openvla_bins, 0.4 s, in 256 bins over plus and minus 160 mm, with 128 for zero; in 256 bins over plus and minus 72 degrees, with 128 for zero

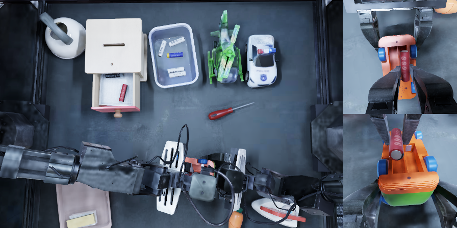R 85 156 688, -80 -7 59, 16 -98 10, 60. L 46 153 629, 53 18 83, -15 98 -12, 13. Camera 749, -4 -11 -99

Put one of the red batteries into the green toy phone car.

128 128 128 128 128 128 75 129 129 132 128 128 128 0
